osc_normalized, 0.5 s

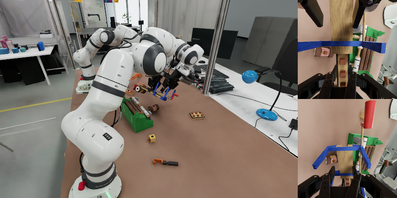R 479 -132 213, -56 16 -81, -81 -29 50, 50. L 414 -41 179, -52 -20 -83, -77 -31 56, 32. Camera 53 -936 716, 30 79 -53, 93 -36 0

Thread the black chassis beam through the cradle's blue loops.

[0.064, -0.017, 0.087, 0.000, 0.000, 0.000, -0.14, 0.000, 0.003, 0.000, 0.000, 0.000, 0.000, 0.99]
